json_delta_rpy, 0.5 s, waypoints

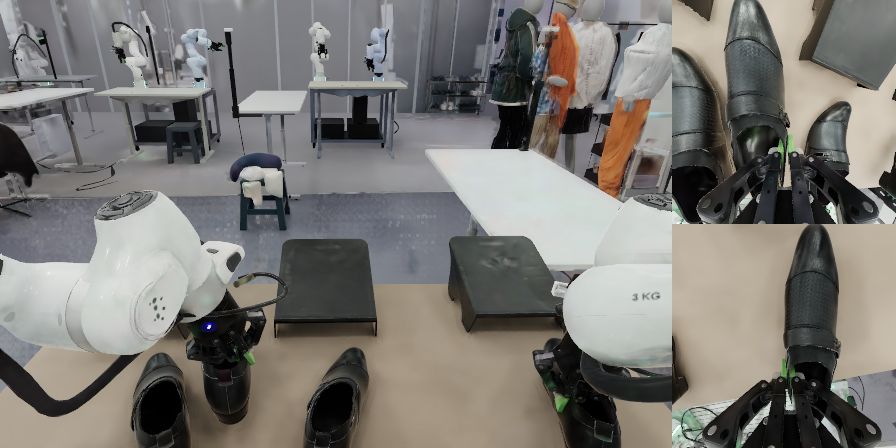R 344 -351 99, 12 2 -99, -25 -97 -5, 5. L 428 143 109, 28 -25 -93, 29 -90 32, 8. Camera -93 -1 600, 91 -1 -42, -1 -100 0

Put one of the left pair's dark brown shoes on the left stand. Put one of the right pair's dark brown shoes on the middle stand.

{"right": {"position": {"x": 10.3, "y": 14.8, "z": 5.6}, "rotation": {"roll": 0.0, "pitch": -0.5, "yaw": 0.5}, "grip": 0.00}, "left": {"position": {"x": 1.0, "y": -0.9, "z": 1.0}, "rotation": {"roll": 0.0, "pitch": 0.0, "yaw": -0.1}, "grip": 0.00}}
